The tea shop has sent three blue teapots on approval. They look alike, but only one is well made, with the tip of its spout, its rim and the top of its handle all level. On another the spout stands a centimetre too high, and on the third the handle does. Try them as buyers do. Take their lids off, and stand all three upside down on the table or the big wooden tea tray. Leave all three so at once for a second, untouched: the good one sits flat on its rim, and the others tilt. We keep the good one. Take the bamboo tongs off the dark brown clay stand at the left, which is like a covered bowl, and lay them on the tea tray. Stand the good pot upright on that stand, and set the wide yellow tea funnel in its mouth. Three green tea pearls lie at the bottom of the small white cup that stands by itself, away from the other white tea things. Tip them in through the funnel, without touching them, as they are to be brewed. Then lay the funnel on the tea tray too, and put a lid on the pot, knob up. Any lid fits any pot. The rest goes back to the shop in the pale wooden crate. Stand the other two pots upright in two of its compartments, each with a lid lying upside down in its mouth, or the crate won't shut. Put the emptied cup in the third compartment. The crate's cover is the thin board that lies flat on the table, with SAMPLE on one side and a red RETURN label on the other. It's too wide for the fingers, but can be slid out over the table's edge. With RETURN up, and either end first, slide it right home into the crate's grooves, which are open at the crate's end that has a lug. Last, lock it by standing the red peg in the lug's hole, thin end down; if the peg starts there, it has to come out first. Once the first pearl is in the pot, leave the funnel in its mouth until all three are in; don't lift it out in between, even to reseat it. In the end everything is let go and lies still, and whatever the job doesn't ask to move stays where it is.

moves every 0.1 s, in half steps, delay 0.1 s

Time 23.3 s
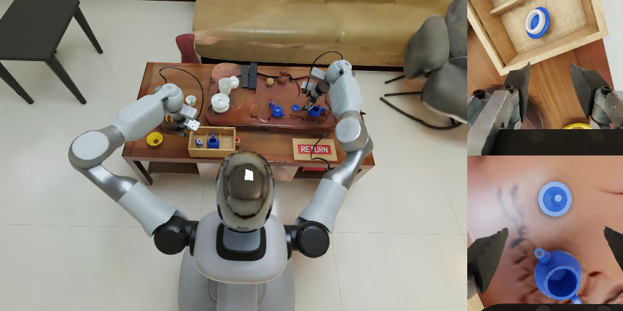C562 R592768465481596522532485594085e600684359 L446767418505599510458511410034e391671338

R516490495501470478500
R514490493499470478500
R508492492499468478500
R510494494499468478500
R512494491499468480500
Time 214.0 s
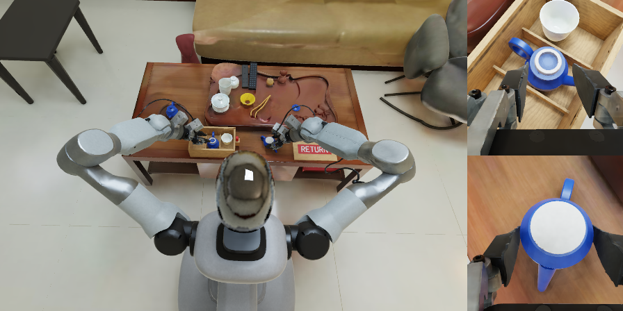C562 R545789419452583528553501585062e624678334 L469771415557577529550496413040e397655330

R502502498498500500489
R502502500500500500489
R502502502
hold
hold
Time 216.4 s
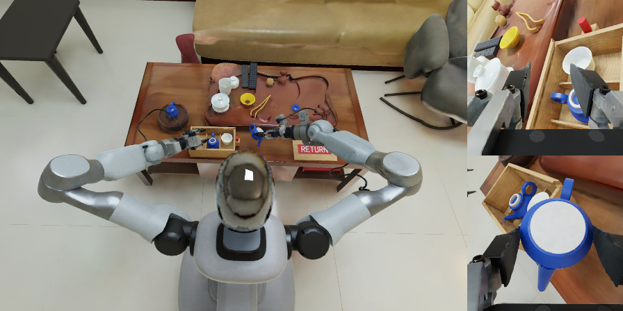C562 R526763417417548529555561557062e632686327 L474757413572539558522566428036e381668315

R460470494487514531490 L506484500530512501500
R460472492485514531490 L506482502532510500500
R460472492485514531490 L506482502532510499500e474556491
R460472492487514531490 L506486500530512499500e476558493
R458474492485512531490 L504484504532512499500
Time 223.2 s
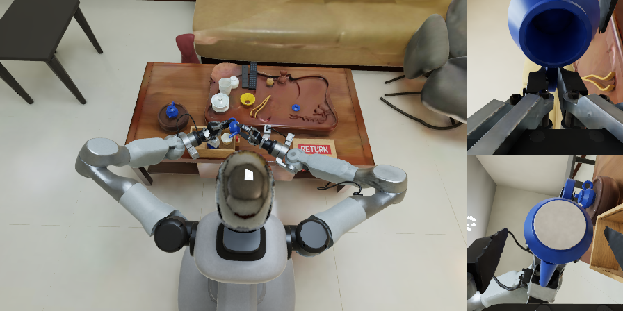C562 R503744412414496551507598518085e636710327 L501745423587495549510599492009e387688342

R565506473502498492500
R555502481502498492500e525502437
R554506503503496484460e518498449 L486504501501502514491
R559510519507492474460 L474510503499502526491
R555506529507494478463 L474502503501502522491
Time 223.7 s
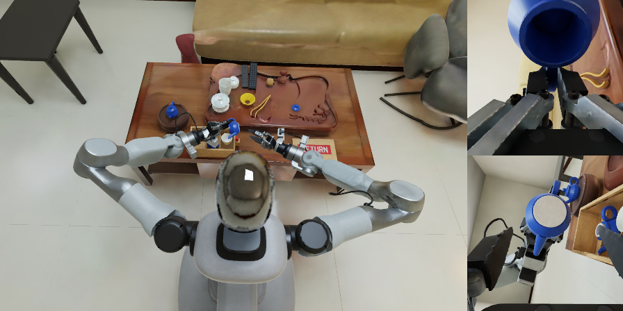C562 R518747408412505548517596521067e642708312 L499747424588502548502600492009e386686340

R556504535507496478482 L478504499499504522491
R558512535507492474493 L472508499499504528491
R552502536507496480500 L476502501501502522491
R552504540507496478500 L476504501499502522491
R556510537509492472500 L472510499497504528491
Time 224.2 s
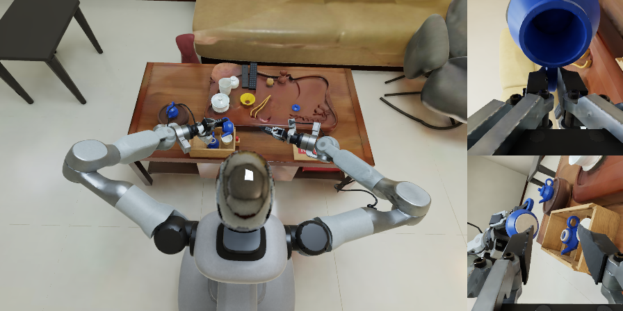C562 R531750415412521543534590528040e643705310 L493748425586521546480598492009e385678334

R548504540509494478500 L478502501499504522491e497482480
R546504540507494480500 L476504503501504522491e497484482
R552510542507492474500 L470508503499504528491
R546504540507496478500 L476502505501502522491
R544502540507494480500 L476502503501502522491
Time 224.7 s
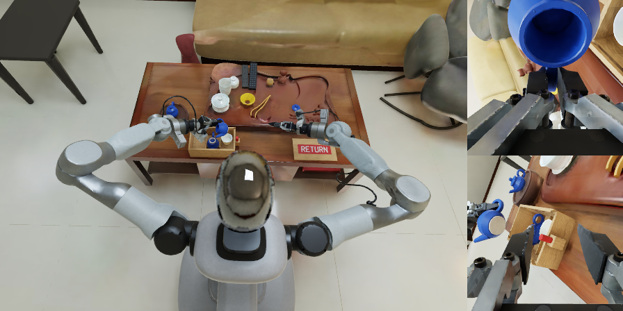C562 R544753424416538538551578537040e641702314 L487750425581541543458590493009e385671329

R548510542507490474500e482462537 L468512501497504530491
R544506542507494478500e482458533 L476504503499504524491
R546508540507494478500 L474504507501502522491e512478493
R554516542507492474500 L468514501499502528491
R544508540507496478500 L476506503499502522491
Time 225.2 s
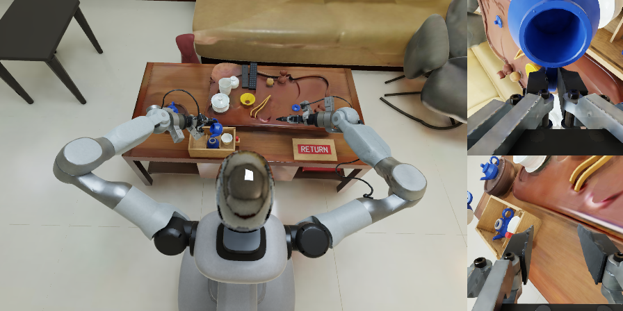C562 R555756433422553535563563546040e637695321 L480753426570559541438578494009e389664327

R542508542507496478500e472454535 L476506503499504524491
R548514544507492474500e462444546 L468512503499504528491
R544510540507494476500 L476504505501502522491
R546512542507494476500 L474510503499502524491
R550516546507492474500 L470514501497504530491
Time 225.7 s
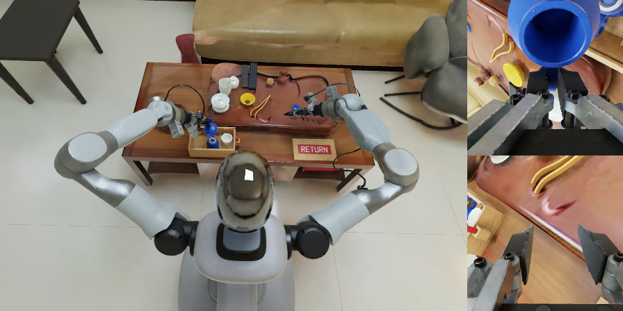C562 R566759442433566534571546553040e630687330 L474755427556573539422563496009e395657328

R540510542507494480500e458462540 L476508503499502522491
R542516542507494478500e454462542 L474510503501502522491e520484505
R552522546507492470500 L468518501499502530491
R542512542507494476500 L478510503499504524491
R538518542507494478500 L480508505499504522491
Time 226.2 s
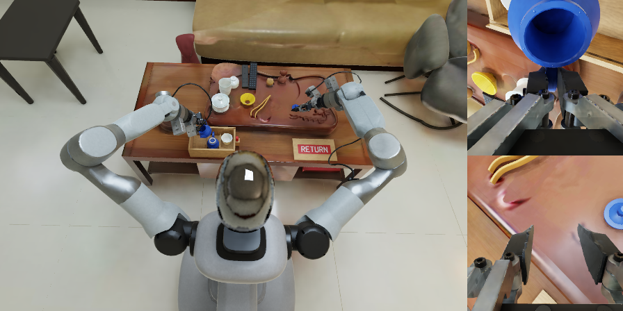C562 R577762453446577534575526561040e620680341 L467758427538585537409542497009e403650330

R544528546507492474500 L472516505499502528491
R534522538505494478500e454492540 L478514501499502524491
R528522535505496482500e458492534 L480514501499502520491
R527524531505496480500 L480516501499502518491
R521524527503496484500 L484516501501502516491
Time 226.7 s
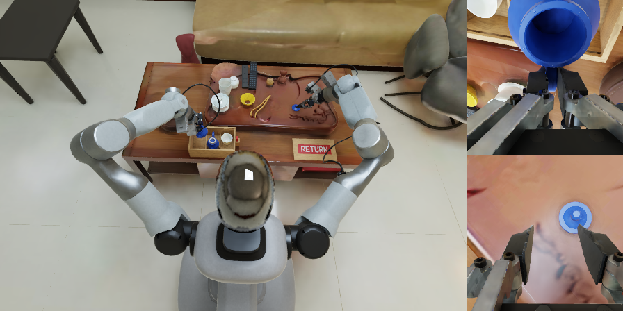C562 R585768463460584536575508566040e611679349 L462761428521591536403523500009e412646332

R515520521503496486500 L486512501501502514491
R515516517504496490500 L490512498499502512491
R507510512502498494500 L494510498498500508491
R504508504 L492510498498500510491
L490512500499500512491
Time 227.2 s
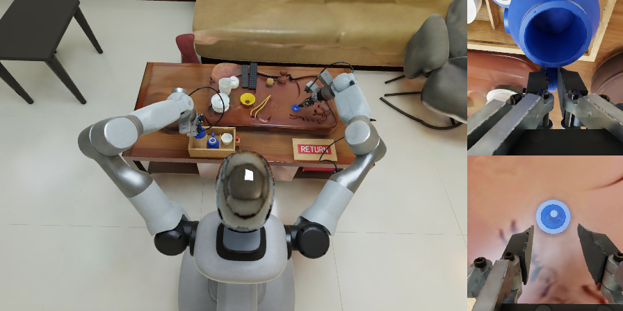C562 R589771467466587537573499568040e607681353 L460764428512593536401512501009e417644335

L492512500498500510491
L492510500500500510491
Re488494505 L492510500500502510491
Re488492505 L494512498498502510491
L494514498498500510491
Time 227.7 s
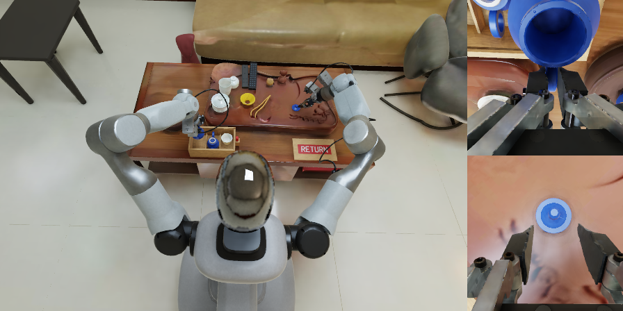C562 R589772467467587536573500568040e606681353 L458766429504593536400503502009e422643337

R498494502 L496508500
R496494502
R496494502
R498496502
hold
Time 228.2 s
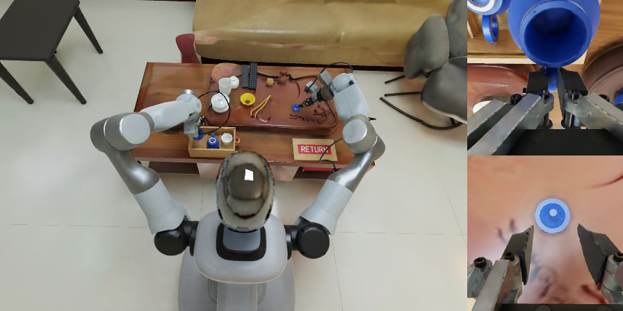C562 R589772467467587537573499568040e605680353 L458767429500593536400500502009e424643338

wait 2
L498520498
L498540496498500500491
L498558492
L500556494
L500542494
